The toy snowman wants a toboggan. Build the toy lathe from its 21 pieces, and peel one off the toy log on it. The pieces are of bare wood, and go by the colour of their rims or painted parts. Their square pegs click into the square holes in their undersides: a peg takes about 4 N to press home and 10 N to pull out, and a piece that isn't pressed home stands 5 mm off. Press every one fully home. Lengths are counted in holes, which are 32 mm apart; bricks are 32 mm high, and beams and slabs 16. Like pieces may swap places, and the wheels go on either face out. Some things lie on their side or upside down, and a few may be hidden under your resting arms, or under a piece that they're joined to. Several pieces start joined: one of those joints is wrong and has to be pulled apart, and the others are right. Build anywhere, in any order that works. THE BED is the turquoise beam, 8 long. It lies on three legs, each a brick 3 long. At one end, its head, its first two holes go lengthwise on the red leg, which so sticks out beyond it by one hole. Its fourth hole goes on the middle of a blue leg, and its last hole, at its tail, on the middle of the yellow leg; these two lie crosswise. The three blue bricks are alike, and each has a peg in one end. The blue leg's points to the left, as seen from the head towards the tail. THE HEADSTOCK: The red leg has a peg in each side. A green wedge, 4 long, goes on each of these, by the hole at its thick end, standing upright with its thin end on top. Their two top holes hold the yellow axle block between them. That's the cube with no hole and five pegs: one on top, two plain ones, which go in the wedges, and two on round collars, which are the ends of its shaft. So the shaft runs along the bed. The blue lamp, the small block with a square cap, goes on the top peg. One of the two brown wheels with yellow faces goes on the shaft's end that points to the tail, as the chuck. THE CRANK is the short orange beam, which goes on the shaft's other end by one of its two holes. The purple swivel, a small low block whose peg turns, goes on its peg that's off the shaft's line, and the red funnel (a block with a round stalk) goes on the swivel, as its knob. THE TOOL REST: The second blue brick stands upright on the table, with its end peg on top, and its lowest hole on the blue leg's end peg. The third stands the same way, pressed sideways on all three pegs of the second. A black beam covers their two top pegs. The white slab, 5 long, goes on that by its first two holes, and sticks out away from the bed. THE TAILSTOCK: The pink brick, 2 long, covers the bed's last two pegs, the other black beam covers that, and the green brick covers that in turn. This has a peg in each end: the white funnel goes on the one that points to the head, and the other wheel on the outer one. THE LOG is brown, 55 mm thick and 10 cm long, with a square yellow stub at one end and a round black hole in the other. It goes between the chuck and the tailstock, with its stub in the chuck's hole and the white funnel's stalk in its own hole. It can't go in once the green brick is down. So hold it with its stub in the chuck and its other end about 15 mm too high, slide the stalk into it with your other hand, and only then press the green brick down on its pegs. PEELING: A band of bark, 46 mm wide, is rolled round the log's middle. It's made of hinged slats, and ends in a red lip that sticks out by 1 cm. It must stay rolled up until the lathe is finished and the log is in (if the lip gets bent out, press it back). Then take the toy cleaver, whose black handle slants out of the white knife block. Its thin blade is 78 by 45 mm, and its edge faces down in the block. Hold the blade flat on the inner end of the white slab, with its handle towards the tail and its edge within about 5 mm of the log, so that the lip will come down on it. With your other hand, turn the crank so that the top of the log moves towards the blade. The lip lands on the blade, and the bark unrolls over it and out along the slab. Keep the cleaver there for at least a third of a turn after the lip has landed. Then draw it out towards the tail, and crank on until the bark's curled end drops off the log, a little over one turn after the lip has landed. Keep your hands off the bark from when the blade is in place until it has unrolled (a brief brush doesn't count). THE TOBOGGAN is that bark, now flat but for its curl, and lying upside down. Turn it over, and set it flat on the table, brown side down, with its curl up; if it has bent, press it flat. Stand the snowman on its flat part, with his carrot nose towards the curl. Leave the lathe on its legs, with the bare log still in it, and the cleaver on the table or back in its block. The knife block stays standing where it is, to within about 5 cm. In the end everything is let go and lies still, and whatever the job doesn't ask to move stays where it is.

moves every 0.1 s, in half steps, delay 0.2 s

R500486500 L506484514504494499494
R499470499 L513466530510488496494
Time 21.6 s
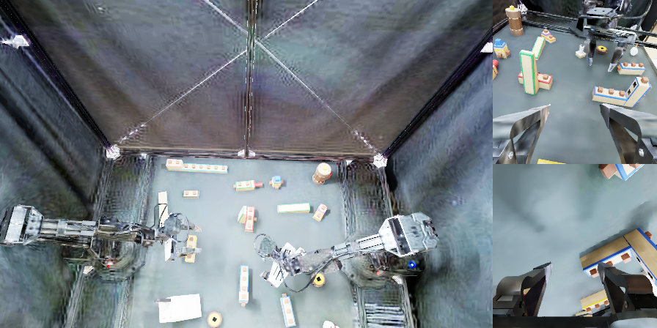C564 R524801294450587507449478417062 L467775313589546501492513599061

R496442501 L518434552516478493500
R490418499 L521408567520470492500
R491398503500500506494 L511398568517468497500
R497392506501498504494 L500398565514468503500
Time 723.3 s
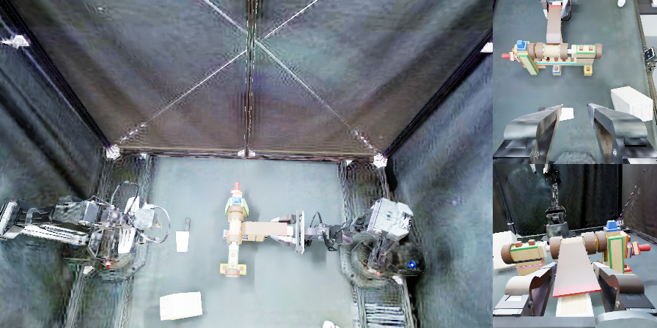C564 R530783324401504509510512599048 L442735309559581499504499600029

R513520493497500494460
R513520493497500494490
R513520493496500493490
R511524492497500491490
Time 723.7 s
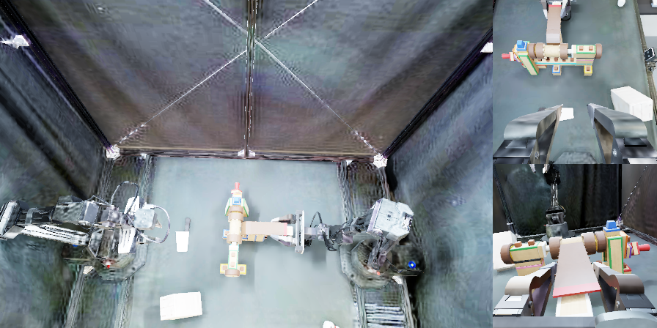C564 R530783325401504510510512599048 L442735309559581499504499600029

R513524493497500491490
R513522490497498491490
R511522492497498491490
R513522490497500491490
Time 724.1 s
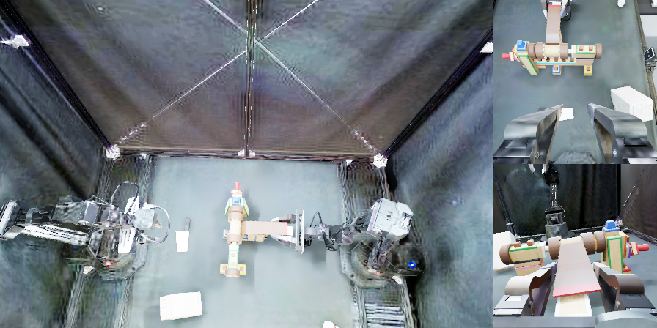C564 R530783325401505510511512599048 L442735309559581499504499600029

R511520492497500494490
R511520492497500494490
R513522490497498491490
R513522490497498491490
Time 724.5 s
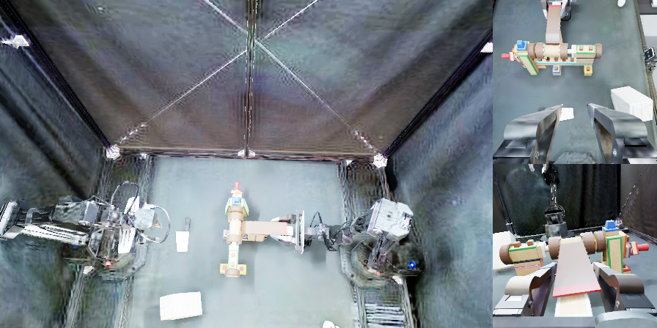C564 R530783325401504510511512599048 L442735309559581499504499600029

R513522490497498491490
R513520490497498494490
R513520490497498494490
R513520490496500493490
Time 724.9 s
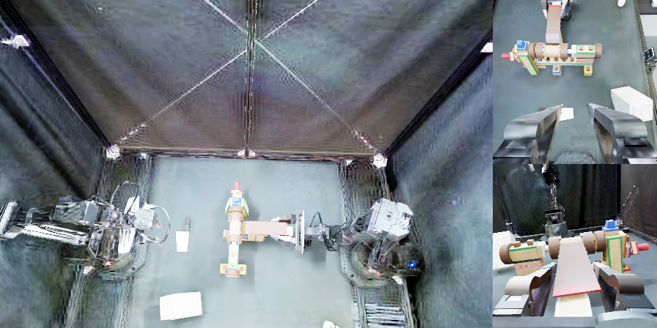C564 R530783325401505510511512599048 L442735309559581499504499600029

R513522493497500491490
R511522492497498491490
R513520493499498493490
R513520490499498493490
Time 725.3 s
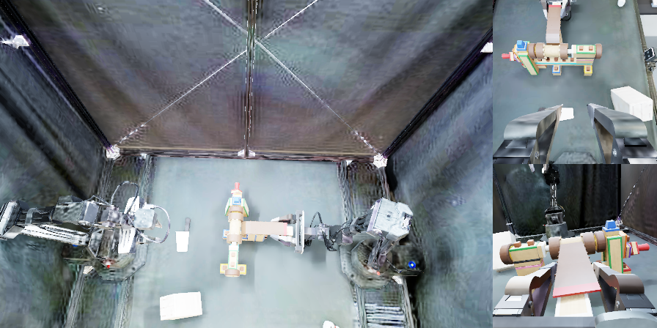C564 R530783325401505510511512599048 L442735309559581499504499600029

R513520493496500493490
R513522493496500493490
R513520493499500493490
R511520492499500493490
R511520492496500493490
R514522492496500493490
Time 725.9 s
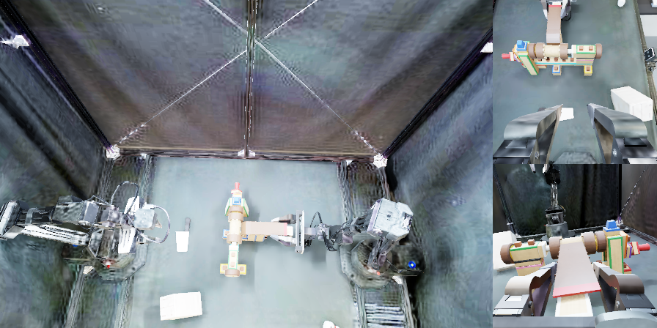C564 R530783325401505510510512599048 L442735309559581499504499600029

R510514490499498493490
R509508489499498493490
R506496489497498494490
R503486489497496494490
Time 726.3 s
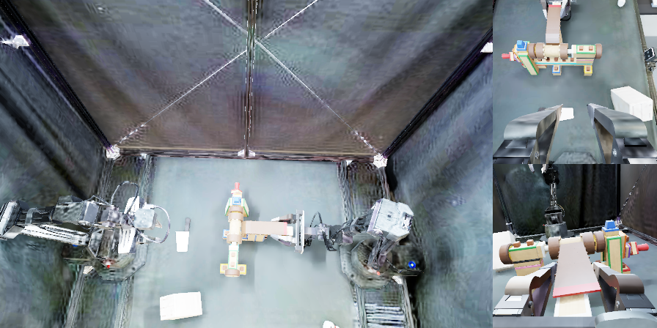C564 R530783325401505510511512599048 L442735309559581499504499600029

R497478489497498494490
R492474491
R489474491
R487472496
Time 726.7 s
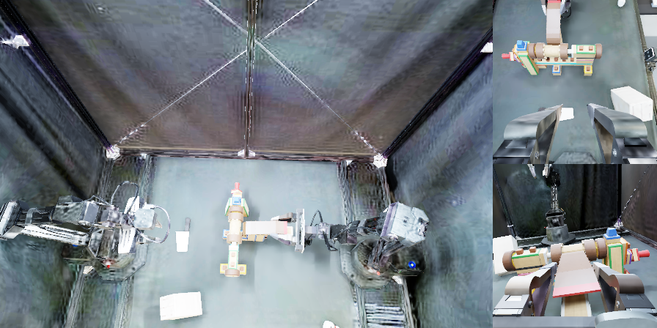C564 R529777324401505510510513599048 L442735309559581499504499600029

R487472496
R489474494
R490472493
R492472494
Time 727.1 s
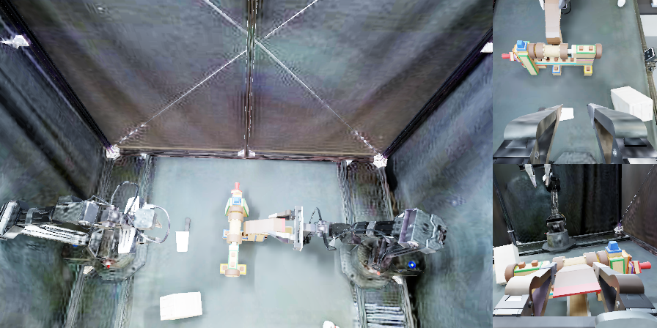C564 R526769325401505510511513599048 L442735309559581499504499600029

R493472496
R492474494
R492480494
R492486494
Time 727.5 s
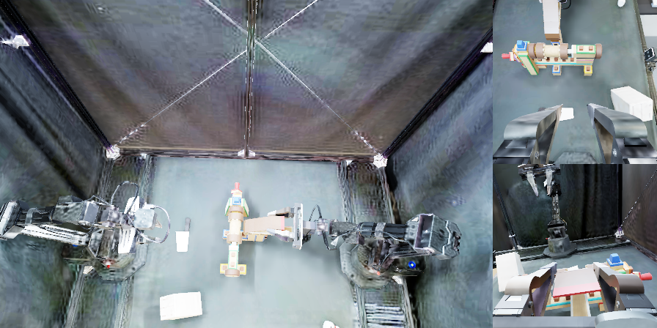C564 R524762324401506510511513599048 L442735309559581499504499600029

R493492496
R494496497
R497506494
R497512494
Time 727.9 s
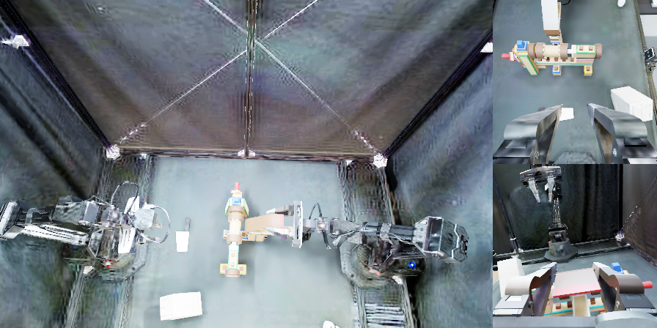C564 R523756324401506510511513599048 L442735309559581499504499600029

R499514496
R499514496
R499516496
R497514497
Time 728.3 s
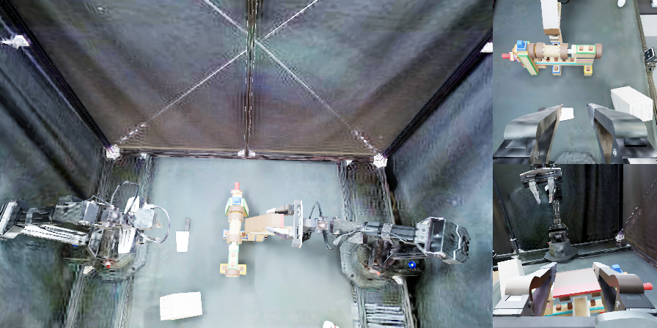C564 R523755324401506510510513599048 L442735309559581499504499600029

R497514497
R499516496
R499516496
R499516496
R499516496
R499516496
R499518496
R499516496
R497516497
R497516497
R499516496
R500516497
R499516499
R500514497
R499516499
R499516499
R499516499
R499516499
R499514499
R499494499496498496490
R499472499493498496490
R503460511479502498490
R507460527463508500490
R510480538450510501490
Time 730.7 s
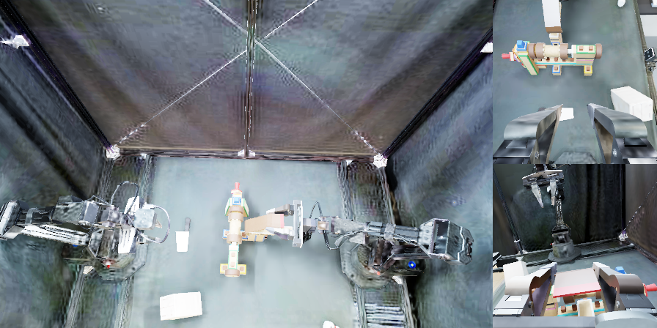C564 R523752323401507508509518598048 L442735309559581499504499600029

R514500543441512502490
R515514544435512502490
R514516543434512504490
R515518541434512504490
